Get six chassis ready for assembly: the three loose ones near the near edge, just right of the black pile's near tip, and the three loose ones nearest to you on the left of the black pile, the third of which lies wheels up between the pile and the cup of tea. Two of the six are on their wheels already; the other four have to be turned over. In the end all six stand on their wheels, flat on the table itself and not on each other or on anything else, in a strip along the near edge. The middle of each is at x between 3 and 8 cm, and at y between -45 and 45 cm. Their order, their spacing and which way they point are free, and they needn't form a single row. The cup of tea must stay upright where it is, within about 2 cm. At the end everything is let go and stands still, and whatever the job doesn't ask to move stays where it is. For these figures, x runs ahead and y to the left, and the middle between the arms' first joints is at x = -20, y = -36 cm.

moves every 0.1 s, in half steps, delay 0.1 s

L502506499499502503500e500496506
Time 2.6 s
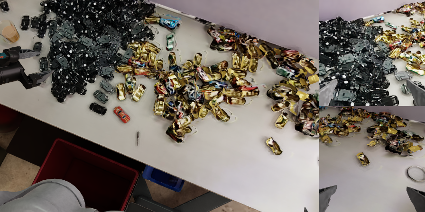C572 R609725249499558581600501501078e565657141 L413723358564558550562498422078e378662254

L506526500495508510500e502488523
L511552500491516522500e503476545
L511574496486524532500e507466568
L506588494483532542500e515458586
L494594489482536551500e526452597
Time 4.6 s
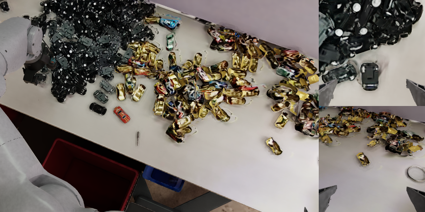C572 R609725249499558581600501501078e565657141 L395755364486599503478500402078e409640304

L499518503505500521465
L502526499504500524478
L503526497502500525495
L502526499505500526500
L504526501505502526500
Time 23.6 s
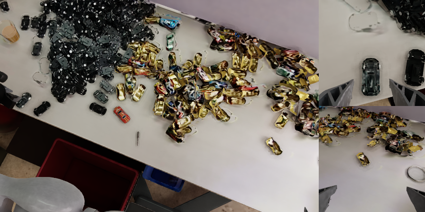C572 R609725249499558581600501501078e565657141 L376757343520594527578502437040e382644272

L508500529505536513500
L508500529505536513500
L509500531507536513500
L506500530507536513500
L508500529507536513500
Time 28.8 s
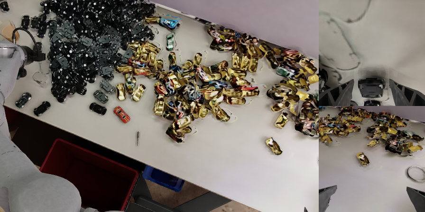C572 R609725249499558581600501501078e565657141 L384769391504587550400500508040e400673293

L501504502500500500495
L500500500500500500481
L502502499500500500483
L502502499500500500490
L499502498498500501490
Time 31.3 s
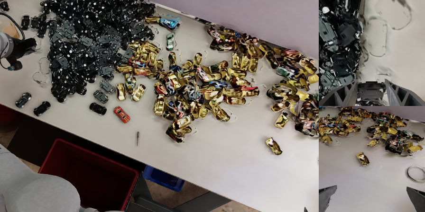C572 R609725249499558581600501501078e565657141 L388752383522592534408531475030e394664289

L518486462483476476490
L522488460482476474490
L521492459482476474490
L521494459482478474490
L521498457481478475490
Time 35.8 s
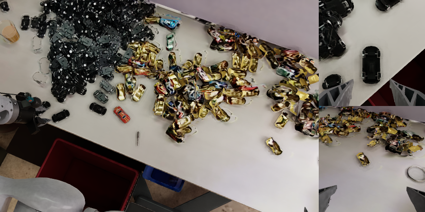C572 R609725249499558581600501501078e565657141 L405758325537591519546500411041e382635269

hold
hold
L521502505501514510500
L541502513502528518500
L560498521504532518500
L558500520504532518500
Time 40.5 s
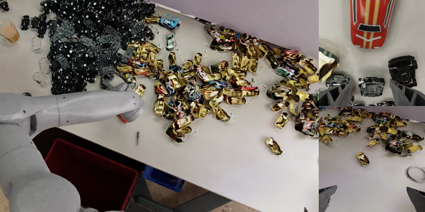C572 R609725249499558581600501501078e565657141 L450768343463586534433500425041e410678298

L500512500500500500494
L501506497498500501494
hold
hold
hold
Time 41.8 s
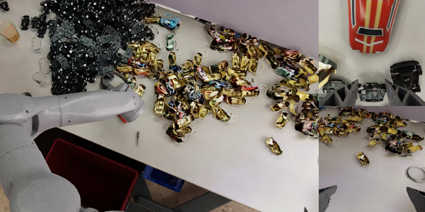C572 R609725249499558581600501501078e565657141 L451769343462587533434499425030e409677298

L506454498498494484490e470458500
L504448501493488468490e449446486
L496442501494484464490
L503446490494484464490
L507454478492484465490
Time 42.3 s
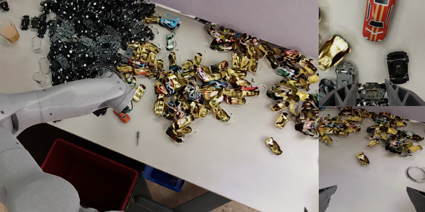C572 R609725249499558581600501501078e565657141 L453757340482596524442510419029e401669295

L511460471492484465490
L503476484497492480490
L495492498
hold
hold
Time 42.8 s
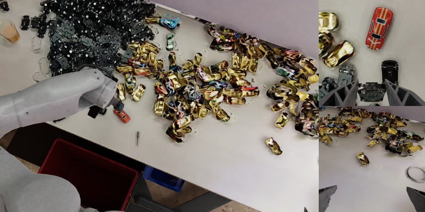C572 R609725249499558581600501501078e565657141 L454752336496598520450515415029e392663288

hold
L505502490497494486490
L511504477492486471490
L505504473491484467490
L505504473491484467490
L505504471491484467490
L505502471491486467490
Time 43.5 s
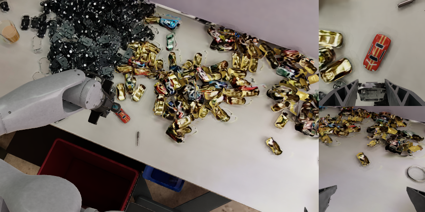C572 R609725249499558581600501501078e565657141 L459753330525596513467521408029e387658281

L505502471491486467490
L505504471491484467490
L503506467489484468490
L501506468489484468490
L502506470489484468490
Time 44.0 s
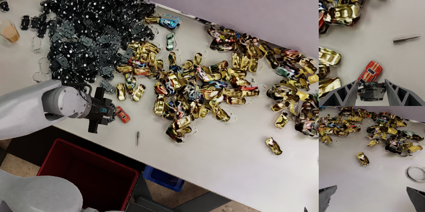C572 R609725249499558581600501501078e565657141 L464752323554584511487521403029e383651275

L501508468489484470490
L504508469489486470490
L505510466489486468490
L504512469489484468490
L505516466488484466490
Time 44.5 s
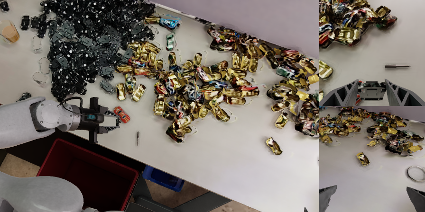C572 R609725249499558581600501501078e565657141 L467752316576564513506514401029e382651274

L506520468488486466490
L504526469489486468490
L498532475489486470490
L493538479488488472490
L480536486493494486506
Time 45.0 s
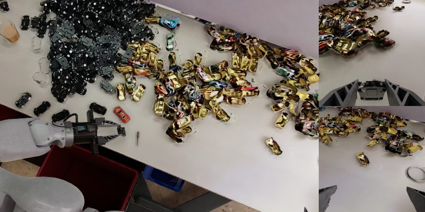C572 R609725249499558581600501501078e565657141 L468756311590539520521501402029e384658276

L469532485
L463526490
L462530488
L466538489496500518500
L464552487490498537500
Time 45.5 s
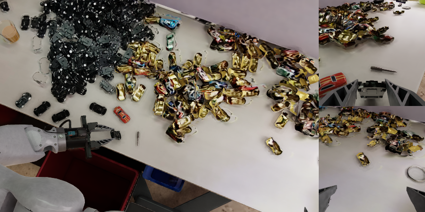C572 R609725249499558581600501501078e565657141 L460764309588542520521500402030e385662276

L478540491489500540500
L488534496491502539500
L498516501497500522514
L503500501501500504511
L495484498495500517506
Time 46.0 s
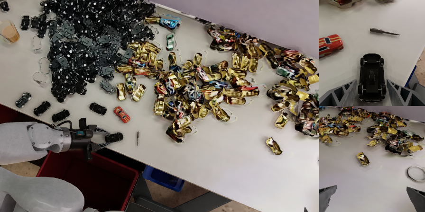C572 R609725249499558581600501501078e565657141 L457771308575564517522500402041e383656275

L488468496491500535500
L493450505494502538500
L495450504494502536500
L494450502494500536500
L496450501494500536500
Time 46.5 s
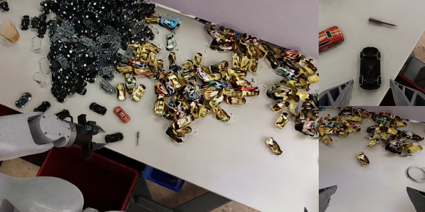C572 R609725249499558581600501501078e565657141 L453763306548587510522499403041e381647272

L501468504498502520500
L508484506
hold
hold
hold
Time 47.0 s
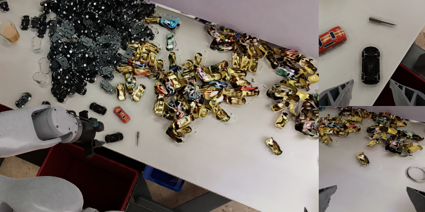C572 R609725249499558581600501501078e565657141 L453758306541591509521500402041e382646272

hold
L502502523502512512500
L505504543505524521500
L517500560508530523500
L515500556508530523500
L519500559507528521500
L518500557508528523500
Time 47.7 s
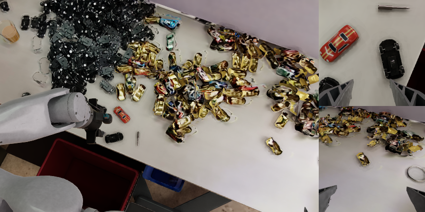C572 R609725249499558581600501501078e565657141 L453760318521598506495507400041e385655278

L518500557508528523500
L517500555506528523500
L515502554506528523500
L516504552506528523500
L516504552506530523500
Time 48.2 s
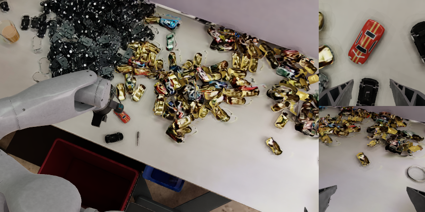C572 R609725249499558581600501501078e565657141 L455760332499600510468509406041e394665289

L516504552506530523500
L513502544505524520500
L510502535503520516500
L506502523502514512500
L505502513501508508500
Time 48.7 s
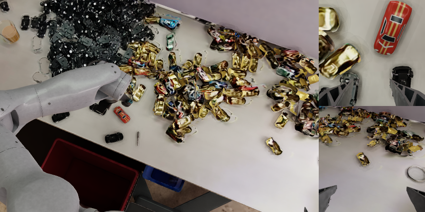C572 R609725249499558581600501501078e565657141 L457761342485598516448506415041e404669297

L503502509500508506500
L501502510502508506500
L501502510502506506500
L503502509500506506500
L504502511500508506500
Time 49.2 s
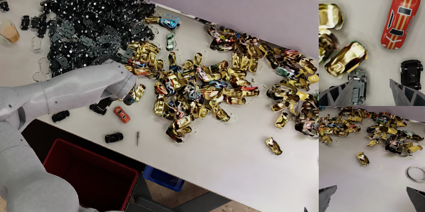C572 R609725249499558581600501501078e565657141 L457761345481597518443504418041e407670300

L504502511500508506500e516490516
L501502510500506506500e516488516
L501500515503508508500
L502502512503508508500
L503502509500508506500
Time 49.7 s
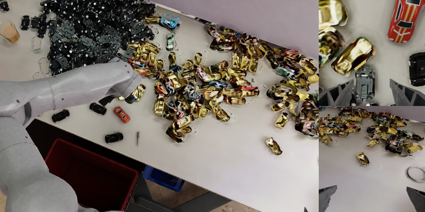C572 R609725249499558581600501501078e565657141 L458761349477595521437502422041e410669303

L501502510500508506500
L502502512502506506500
L502502506
Le507490508
Le505490507
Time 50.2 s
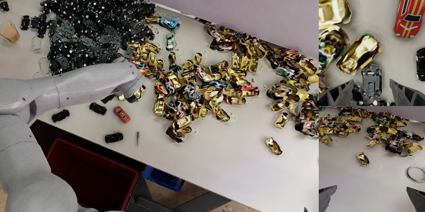C572 R609725249499558581600501501078e565657141 L458761350475594523434501425041e412669304

hold
hold
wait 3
L494508502509502501500
L491514503517504500500
L487520498519504500500
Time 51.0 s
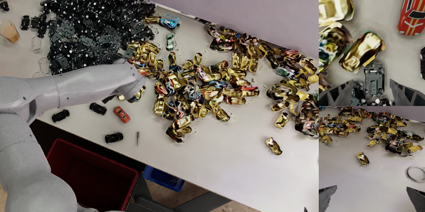C572 R609725249499558581600501501078e565657141 L458762352475592530433506426041e412668304

L487518500521504499500
L489522500511502500500
L492526496
L495524504
L496524501
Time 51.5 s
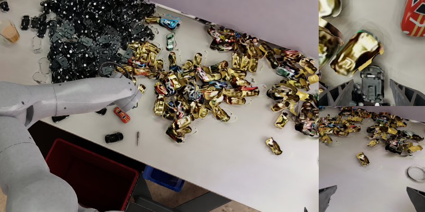C572 R609725249499558581600501501078e565657141 L456767353476589538432513427041e411670302

L496520501
L498518501
L500510500
L501504497
hold
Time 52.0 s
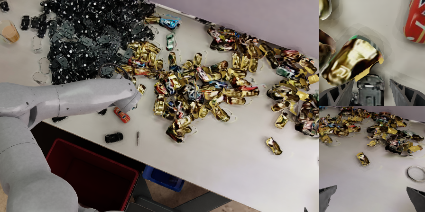C572 R609725249499558581600501501078e565657141 L455770353475589538432512427041e412672302

hold
hold
L500500500500500500479
L500500500500500500479
L500500500500500500488
L500500500500500500490
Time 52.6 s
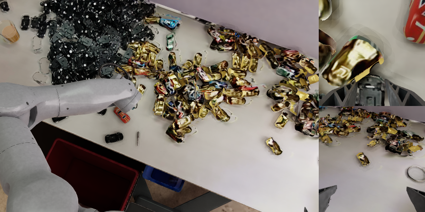C572 R609725249499558581600501501078e565657141 L455770353475589538432512427030e411671302

L500500500500500500490
L500500500500500500490
L502484495
L504468492
L504452499503494484490
L503448503504486469490
L502446499506482464490
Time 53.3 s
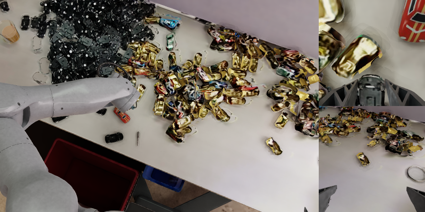C572 R609725249499558581600501501078e565657141 L457763351484591537437520425030e406668299

L507448489506482464490
L512454479504482465490
L515458478504482465490
L508476487502490480490
L497492497501496496490
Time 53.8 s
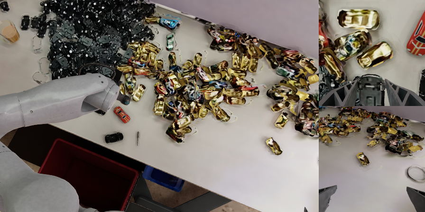C572 R609725249499558581600501501078e565657141 L460753347505592539457538418030e395663291

hold
hold
L499496504
L499496504
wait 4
L512502485501494485490
L525504470502486470490
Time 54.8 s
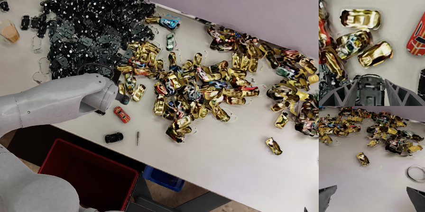C572 R609725249499558581600501501078e565657141 L462752347509591541461541418030e393662289

L525508457503484465490
L527508457503484465490
L526508455501484466490
L527506457501484466490
L527506457501484466490
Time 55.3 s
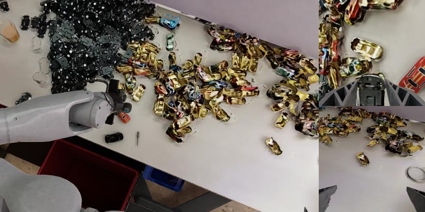C572 R609725249499558581600501501078e565657141 L470753338531583547490552415030e388661282

L526506455501486466490
L528506454501486466490
L526508453500484464490
L528508452500484464490
L525510451499484466490
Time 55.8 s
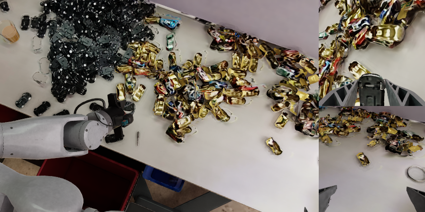C572 R609725249499558581600501501078e565657141 L478752329549567556520553418030e386661279

L531508449498486465490
L531508451500486464490
L528510452501484466490
L530510451498484465490
L531510451498484465490
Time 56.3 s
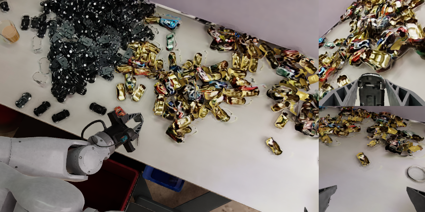C572 R609725249499558581600501501078e565657141 L486752319560547565549543424030e388670278

L530510453500484464490
L531512451500486464490
L530514453501486466490
L530514453500484464490
L532516453500484464490
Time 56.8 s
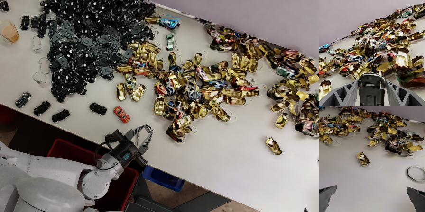C572 R609725249499558581600501501078e565657141 L493752310561524576571526434030e395685275

L532520453498484465490
L531522455500484464490
L521530459501486466490
L513538464500488470490
L499534468498492484505e521536446
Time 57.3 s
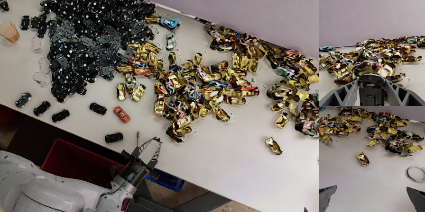C572 R609725249499558581600501501078e565657141 L499757301555504584584502445030e404701266

L491526469e500516451
L477526466
L476528462
L480534467484500510500
L481542471469500521500e470480487
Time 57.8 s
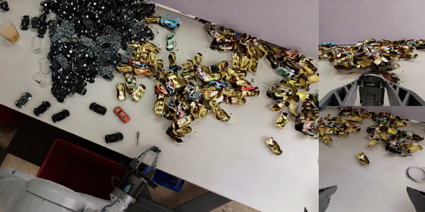C572 R609725249499558581600501501078e565657141 L495764294553508584585500447027e405705259

L490534478466502523500e467474497
L492530490467498520500
L499514496482500509515
L502498499496500499516
L497482497484500510509
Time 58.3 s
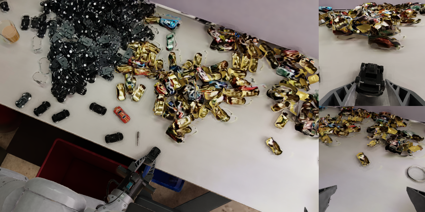C572 R609725249499558581600501501078e565657141 L493770291551532580584500446039e400699260

L495466491471500519500
L498450494468500518500
L497452492468500518500
L500450494468500518500
L500450494468500518500
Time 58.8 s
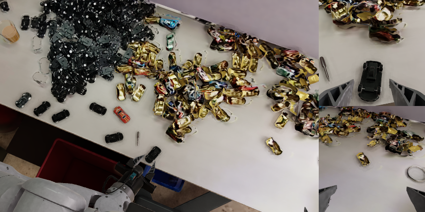C572 R609725249499558581600501501078e565657141 L491763288541564565584501446040e395692265

L503464501484500508500
L505480507
hold
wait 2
L484502516496514508500
L469502532495530515500
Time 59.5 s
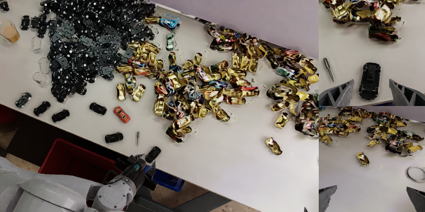C572 R609725249499558581600501501078e565657141 L491759287540572556582500442040e392685269

L457496553500534517500
L457498553500534519500
L457498551500534519500
L457498551498534518500
L455500554498532518500
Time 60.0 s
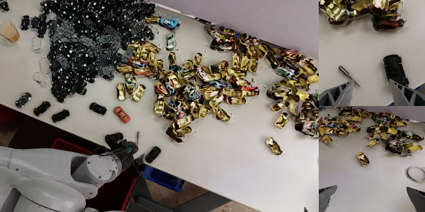C572 R609725249499558581600501501078e565657141 L481759297544581539557508418040e386667275

L456498556500532517500
L455500554500534517500
L455500554500534519500
L455500554498532520500
L459498553498532518500
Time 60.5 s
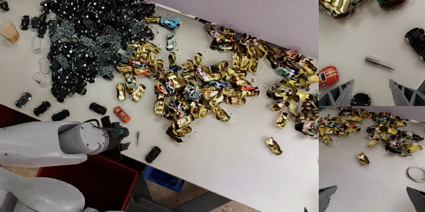C572 R609725249499558581600501501078e565657141 L471760308541589522527511404040e384657276

L460500554499532515500
L459500553497534516500
L458500551498534518500
L464500553497532516500
L465500551497532516500
